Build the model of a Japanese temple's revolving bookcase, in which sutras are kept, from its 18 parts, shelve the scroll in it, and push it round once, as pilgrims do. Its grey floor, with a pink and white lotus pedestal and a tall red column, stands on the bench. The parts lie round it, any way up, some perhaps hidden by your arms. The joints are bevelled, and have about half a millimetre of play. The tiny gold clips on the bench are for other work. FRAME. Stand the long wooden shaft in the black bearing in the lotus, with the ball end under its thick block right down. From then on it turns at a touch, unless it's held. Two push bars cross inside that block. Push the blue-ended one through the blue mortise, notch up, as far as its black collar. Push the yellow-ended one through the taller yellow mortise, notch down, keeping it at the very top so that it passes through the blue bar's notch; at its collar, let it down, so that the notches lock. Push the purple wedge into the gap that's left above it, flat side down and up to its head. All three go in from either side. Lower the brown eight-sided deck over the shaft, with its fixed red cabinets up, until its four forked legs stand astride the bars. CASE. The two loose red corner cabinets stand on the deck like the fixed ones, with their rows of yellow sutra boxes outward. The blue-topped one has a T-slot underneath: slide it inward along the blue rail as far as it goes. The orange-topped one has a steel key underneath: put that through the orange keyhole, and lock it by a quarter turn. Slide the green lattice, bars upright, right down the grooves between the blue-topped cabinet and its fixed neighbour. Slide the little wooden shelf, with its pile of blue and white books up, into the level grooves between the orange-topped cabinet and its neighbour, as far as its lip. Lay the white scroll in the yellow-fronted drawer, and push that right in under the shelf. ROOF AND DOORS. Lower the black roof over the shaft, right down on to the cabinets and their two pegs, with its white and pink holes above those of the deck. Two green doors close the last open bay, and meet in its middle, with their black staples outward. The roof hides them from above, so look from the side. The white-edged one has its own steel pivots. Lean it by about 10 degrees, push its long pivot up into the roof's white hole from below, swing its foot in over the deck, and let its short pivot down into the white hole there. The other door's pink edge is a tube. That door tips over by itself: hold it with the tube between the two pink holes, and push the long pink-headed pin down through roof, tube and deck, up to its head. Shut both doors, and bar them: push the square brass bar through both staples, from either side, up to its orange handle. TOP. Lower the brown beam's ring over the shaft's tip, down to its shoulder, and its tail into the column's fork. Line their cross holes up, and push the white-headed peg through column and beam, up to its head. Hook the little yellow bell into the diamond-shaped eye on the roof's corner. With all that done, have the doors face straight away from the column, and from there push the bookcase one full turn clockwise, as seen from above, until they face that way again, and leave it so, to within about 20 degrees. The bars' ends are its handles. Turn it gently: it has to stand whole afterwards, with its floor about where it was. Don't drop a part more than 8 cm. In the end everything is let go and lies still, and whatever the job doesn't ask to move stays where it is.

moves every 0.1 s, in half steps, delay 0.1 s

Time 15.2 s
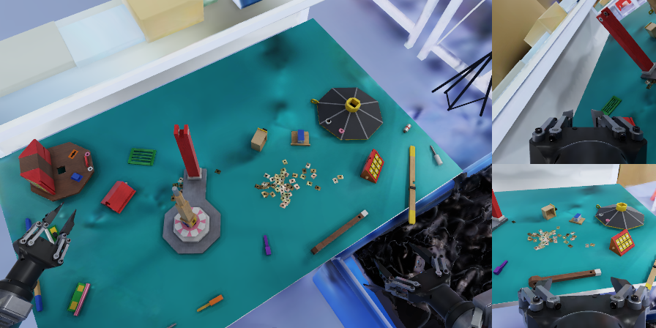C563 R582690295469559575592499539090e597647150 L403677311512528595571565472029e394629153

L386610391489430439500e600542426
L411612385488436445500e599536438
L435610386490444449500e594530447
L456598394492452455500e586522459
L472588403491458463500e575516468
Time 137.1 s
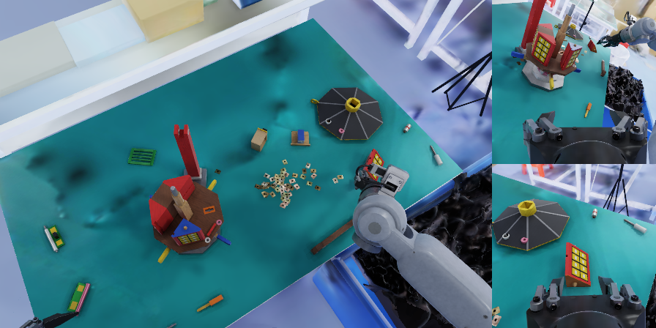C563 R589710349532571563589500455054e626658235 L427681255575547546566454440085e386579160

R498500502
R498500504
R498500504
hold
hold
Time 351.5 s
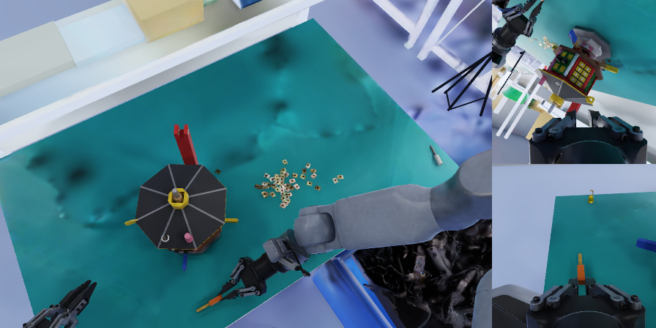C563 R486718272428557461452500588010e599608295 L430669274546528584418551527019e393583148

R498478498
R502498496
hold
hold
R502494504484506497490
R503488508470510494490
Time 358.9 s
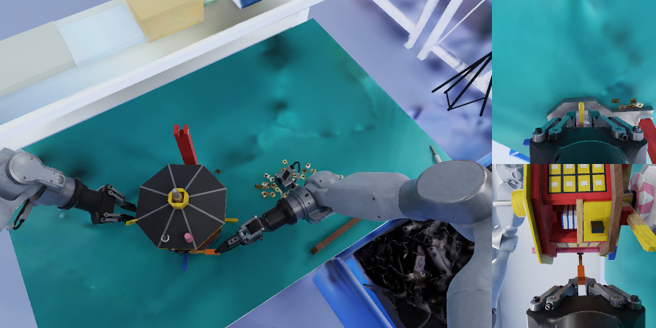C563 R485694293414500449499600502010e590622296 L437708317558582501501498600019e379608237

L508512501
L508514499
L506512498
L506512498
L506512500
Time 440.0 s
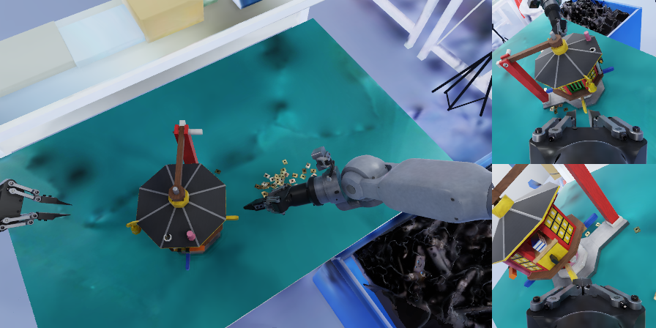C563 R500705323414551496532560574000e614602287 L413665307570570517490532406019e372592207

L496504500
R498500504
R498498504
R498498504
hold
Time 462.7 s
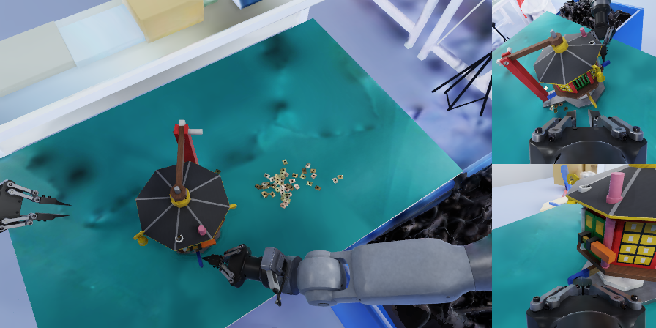C563 R475710293416549523527500596000e618630277 L413666307570570517491532406019e372592207

R475500488
R477500490
R482500495
R486502497
R488504499
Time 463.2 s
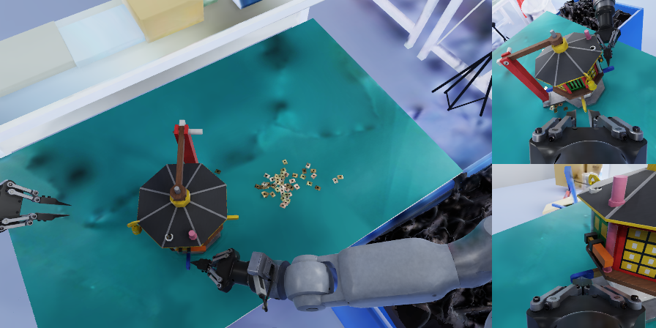C563 R469710291416549523526500596000e613633280 L413666307570570517491532406019e372592207

R488502497
R498502498
R508502499
R522494496
R531486490
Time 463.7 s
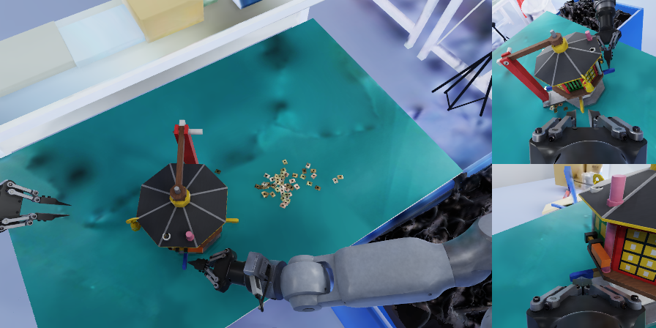C563 R468710291416549523527500596000e613633280 L413666307570570517491532406019e372592207

R529484490
R517490491
R513492493
R515492493
R516492495
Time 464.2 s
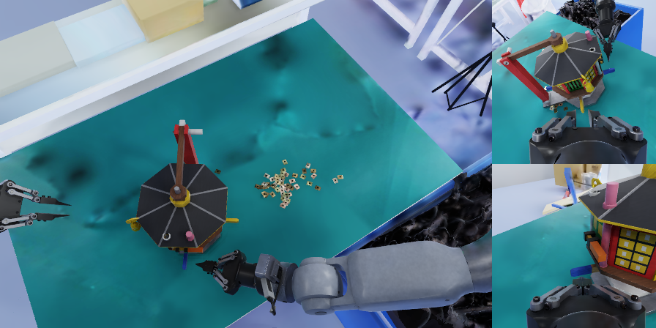C563 R473707290416549523527500596000e618630278 L413666307570570517491532406019e372592207

R514494495
R512494495
R510494495
R510494495
R510494495
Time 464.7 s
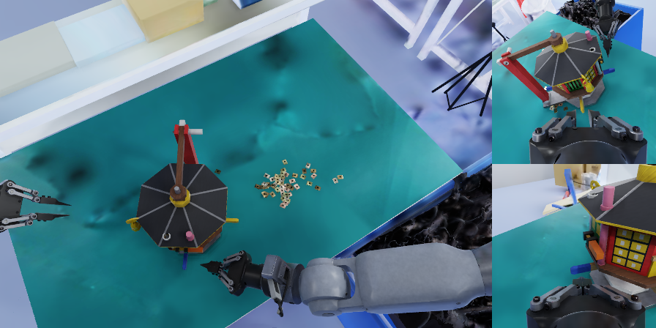C563 R476705289416549523527500596000e620628276 L413666307570570517491532406019e372592207

R506498496
hold
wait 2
R522494478500500500530
R540486457500500500530
R544486447498500500524
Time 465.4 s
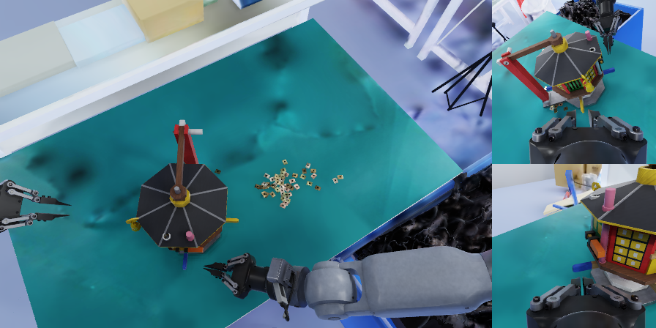C563 R479704286416549523527499596013e623627274 L413666307570570517491532406019e372592207

R536488453498500500507
R529490462
R516494477
R514496481
R515496483
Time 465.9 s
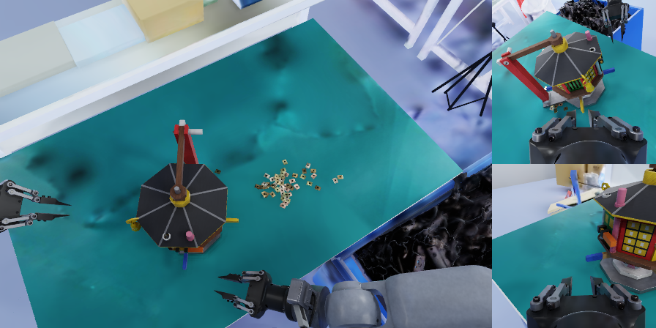C563 R486701278416549523527500596029e630623267 L413666307570570517491532406019e372592207

R516496481
R511496485
R511496487
R509498489
R509498489
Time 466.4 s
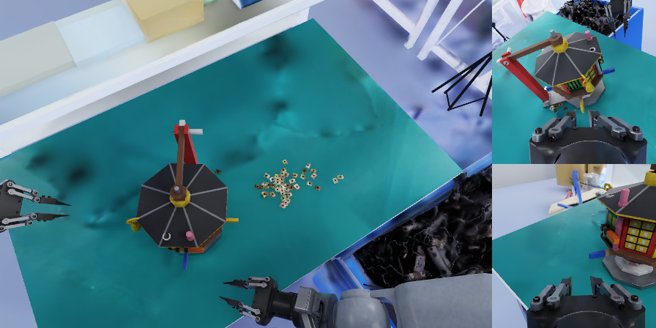C563 R489700274416549523527500596029e633622263 L413666307570570517491532406019e372592207

R509498489
R509498489
R505500492
R502500496
hold
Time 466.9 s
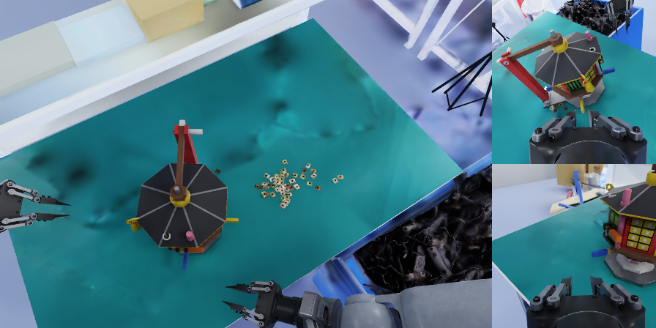C563 R491700272416549523527500596029e634621262 L413666307570570517491532406019e372592207

hold
hold
hold
hold
hold
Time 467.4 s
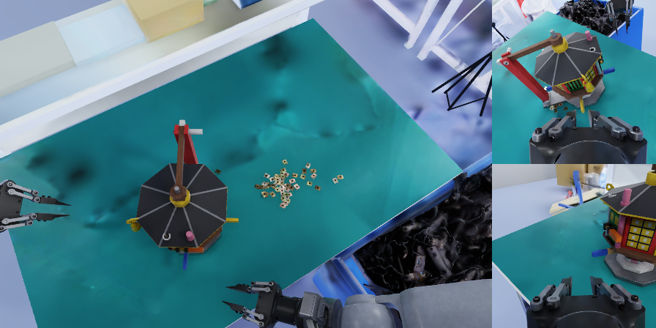C563 R491700272416549523527500596029e634621262 L413666307570570517491532406019e372592207

hold
hold
hold
hold
hold
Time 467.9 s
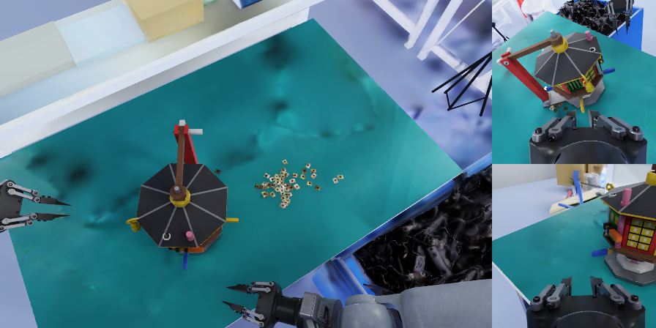C563 R491700272416550523527500596029e634621262 L413666307570570517491532406019e372592207

hold
hold
hold
hold
hold
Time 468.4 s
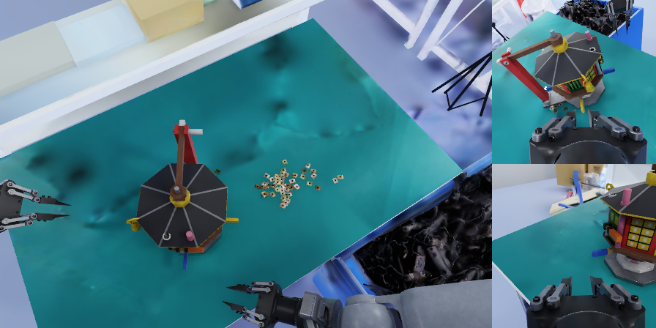C563 R491700272416550523527500596029e634621262 L413666307570570517491532406019e372592207

done
